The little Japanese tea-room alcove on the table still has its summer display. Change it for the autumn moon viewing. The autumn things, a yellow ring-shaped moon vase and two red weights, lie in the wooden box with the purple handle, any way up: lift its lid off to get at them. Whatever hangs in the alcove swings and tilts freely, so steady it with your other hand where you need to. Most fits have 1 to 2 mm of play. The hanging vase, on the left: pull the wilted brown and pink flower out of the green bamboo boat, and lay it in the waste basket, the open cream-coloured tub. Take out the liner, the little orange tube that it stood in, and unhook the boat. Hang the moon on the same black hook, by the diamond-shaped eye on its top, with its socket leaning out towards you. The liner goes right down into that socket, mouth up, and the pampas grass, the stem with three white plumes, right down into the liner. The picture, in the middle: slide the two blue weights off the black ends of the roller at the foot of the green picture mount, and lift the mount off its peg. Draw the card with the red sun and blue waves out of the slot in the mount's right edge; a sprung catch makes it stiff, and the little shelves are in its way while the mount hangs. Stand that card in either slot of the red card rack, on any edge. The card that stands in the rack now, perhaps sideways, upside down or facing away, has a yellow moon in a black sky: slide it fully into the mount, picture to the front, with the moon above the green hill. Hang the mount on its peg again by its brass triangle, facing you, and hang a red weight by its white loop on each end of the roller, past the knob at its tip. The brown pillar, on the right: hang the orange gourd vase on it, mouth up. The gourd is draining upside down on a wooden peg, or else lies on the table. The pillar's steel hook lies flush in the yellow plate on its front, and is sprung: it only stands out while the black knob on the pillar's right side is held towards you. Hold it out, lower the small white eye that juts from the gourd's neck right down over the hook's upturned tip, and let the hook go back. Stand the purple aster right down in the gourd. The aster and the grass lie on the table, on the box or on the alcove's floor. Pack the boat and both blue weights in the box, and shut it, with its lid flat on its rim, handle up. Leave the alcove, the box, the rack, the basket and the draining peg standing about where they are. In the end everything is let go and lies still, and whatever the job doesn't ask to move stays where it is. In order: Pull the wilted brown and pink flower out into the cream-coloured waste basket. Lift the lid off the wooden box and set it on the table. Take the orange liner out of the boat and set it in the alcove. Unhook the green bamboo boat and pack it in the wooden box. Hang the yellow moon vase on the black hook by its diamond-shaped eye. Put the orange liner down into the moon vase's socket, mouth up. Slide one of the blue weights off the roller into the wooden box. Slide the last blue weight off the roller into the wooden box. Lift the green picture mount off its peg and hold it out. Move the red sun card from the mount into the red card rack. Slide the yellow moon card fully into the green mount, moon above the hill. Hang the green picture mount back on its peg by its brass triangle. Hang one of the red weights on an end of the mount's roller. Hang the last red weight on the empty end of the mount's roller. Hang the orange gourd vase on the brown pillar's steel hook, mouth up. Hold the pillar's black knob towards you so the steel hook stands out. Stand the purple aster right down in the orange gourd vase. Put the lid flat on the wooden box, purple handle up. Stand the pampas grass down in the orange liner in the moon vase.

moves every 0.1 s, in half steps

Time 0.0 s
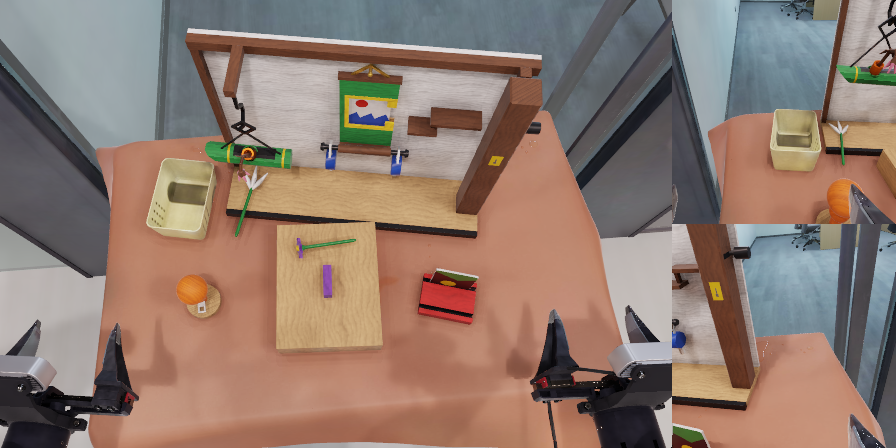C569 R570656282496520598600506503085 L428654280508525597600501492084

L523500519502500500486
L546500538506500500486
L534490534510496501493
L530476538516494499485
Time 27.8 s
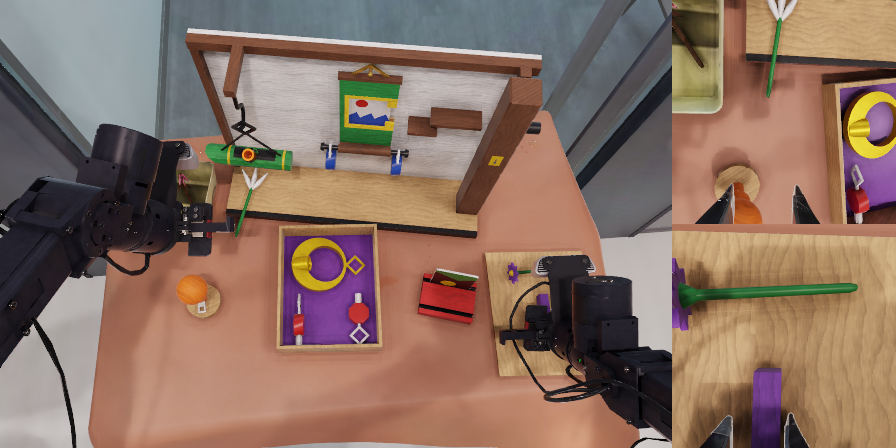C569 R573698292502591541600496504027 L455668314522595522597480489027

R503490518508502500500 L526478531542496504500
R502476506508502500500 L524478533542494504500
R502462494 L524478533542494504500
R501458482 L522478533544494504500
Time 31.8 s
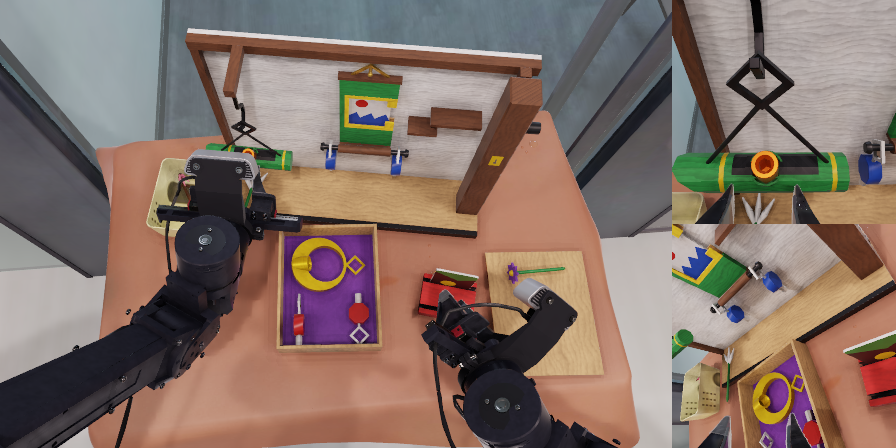C569 R532654286477554581570567475028 L471659332510538592599505487027

hold
hold
hold
L501504514
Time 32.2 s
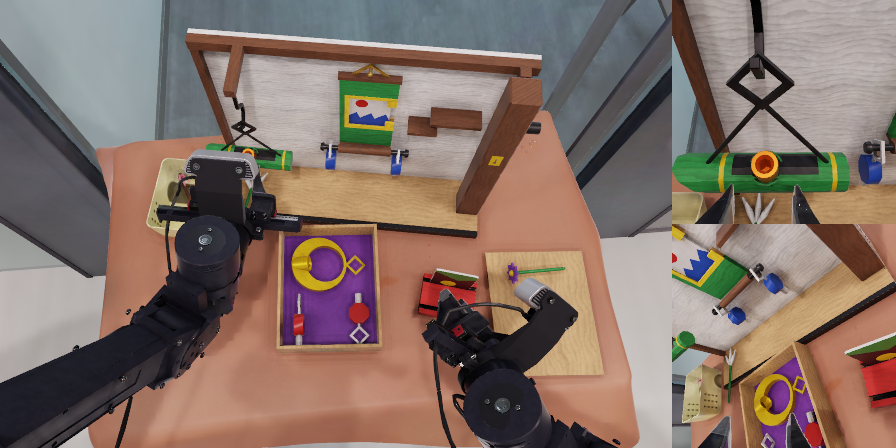C569 R532653286477553581570568475028 L471659332510538592599505487027

L503508528498500500500
L502506530
L501506526496502500500
L501508520
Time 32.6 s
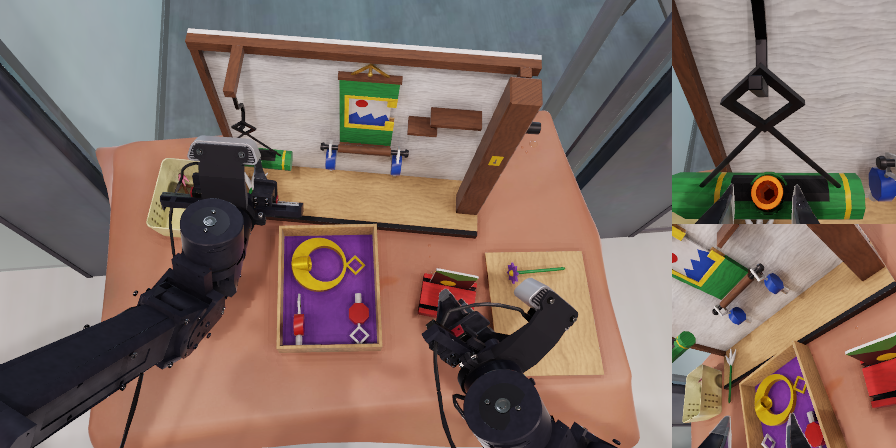C569 R532653286477553581569568475028 L471661337509539592599505488027

L503506514
L503504510
L502502506
L502502504498502500473
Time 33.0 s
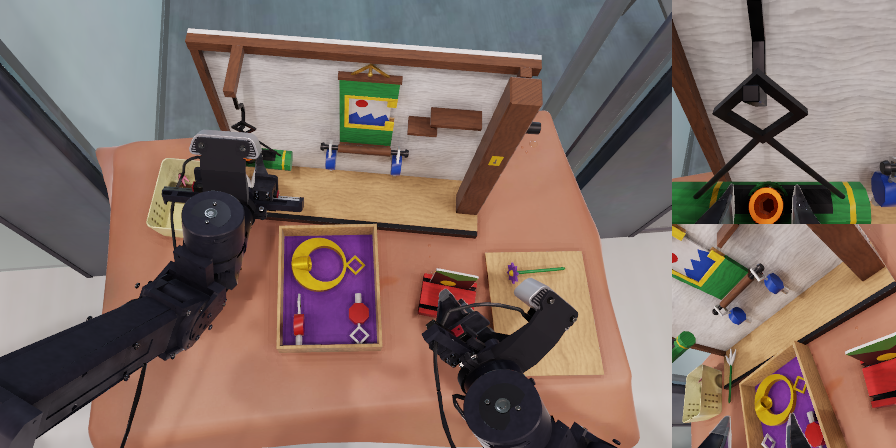C569 R532653286477553581569568475028 L471661339509539592599505488022

L502502502498502500473
L502502500498502500485
L502502500498502500485
L502502500498502500485
L500494498
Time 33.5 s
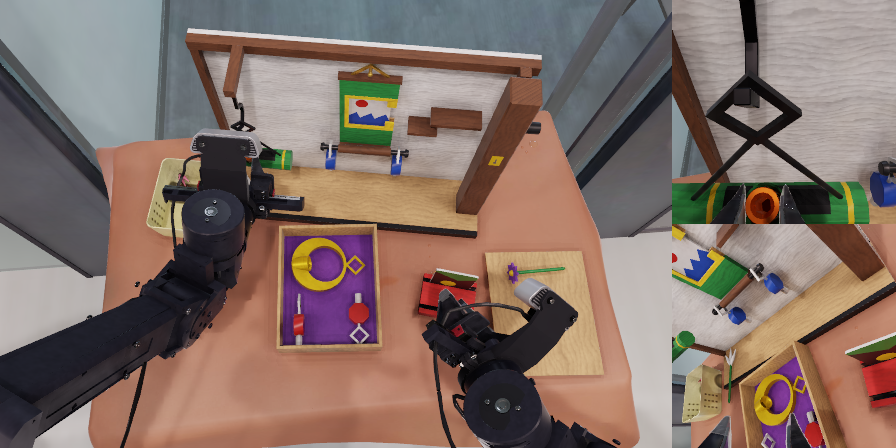C569 R532653286477553581570568475028 L471661339510539591599505487016

L498486494
L499470486
L499452480
L501464484
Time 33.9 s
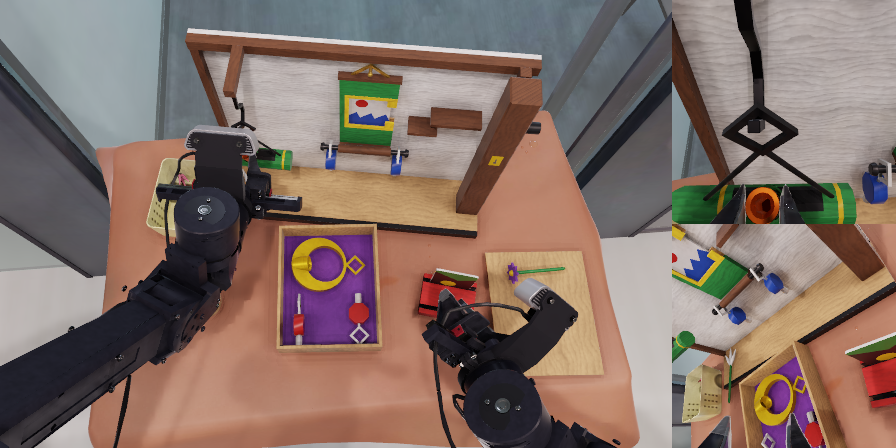C569 R532653286477553581570568475028 L471656337511540591599505486016

L500486492
hold
hold
hold
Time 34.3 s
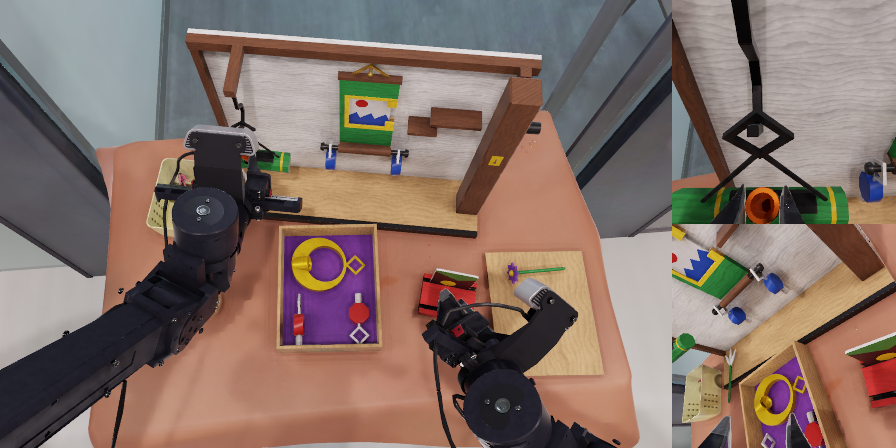C569 R532653286477553581570568475028 L471655336511541591599505486016

hold
L500496500
hold
hold
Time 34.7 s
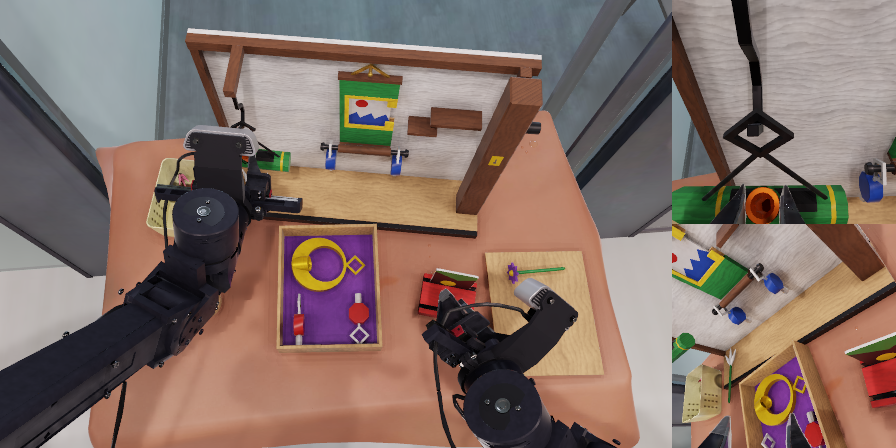C569 R532653286477553581570568475028 L471655336510540591599506486016

hold
L509508474494504502490
L519520447488508503490
L519522449488508501490
L528536465486506501490
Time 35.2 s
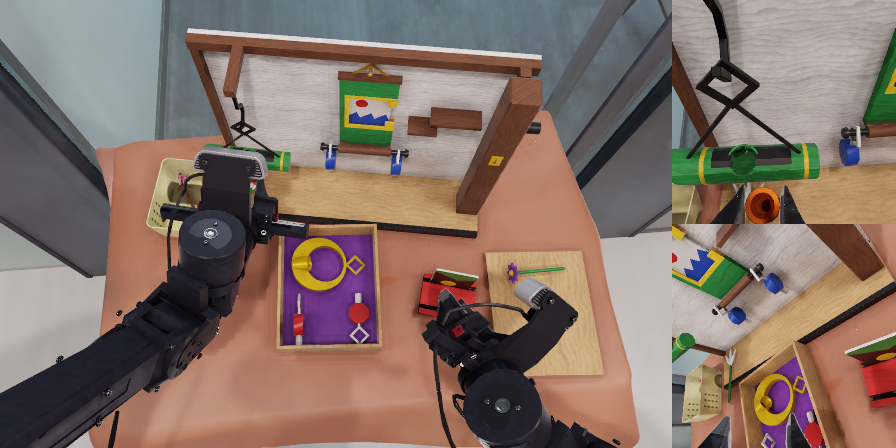C569 R532653286477553581570568475028 L474657329514545588598506482016

L541548476486508501490
L551560475484510503490
L533542484488506501490
L534538504488506501490
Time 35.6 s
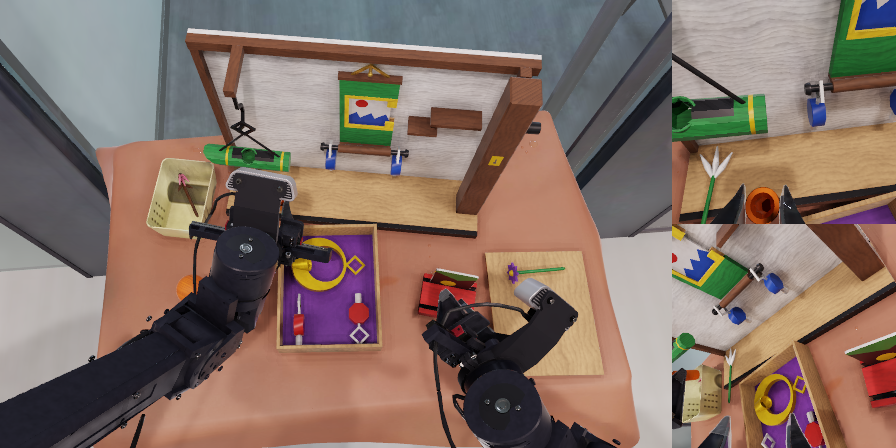C569 R532653286477553581570568475028 L482666325517552583597506476016

L545544518486508501490
L555558519482512503490
L538544508486508501490
L533540518488508501490
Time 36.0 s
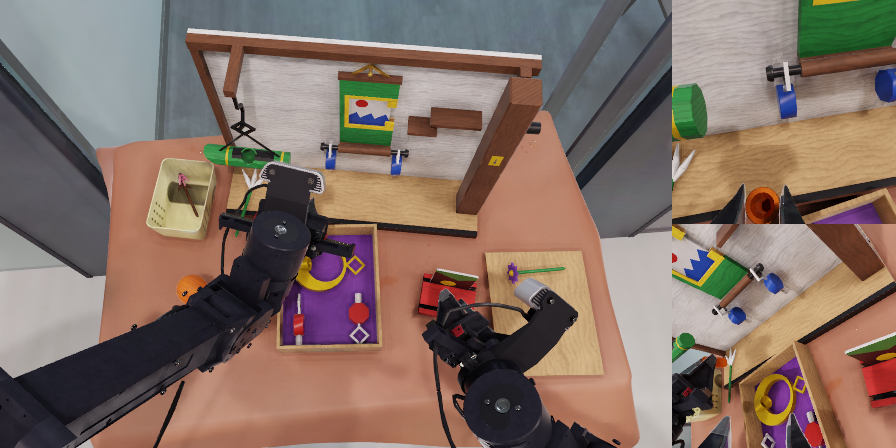C569 R532653286477553581570568475028 L489673327520559578596506471016

L538546532486508501490
L540554536484510503490
L525542521486508503490
L515540513488508501490
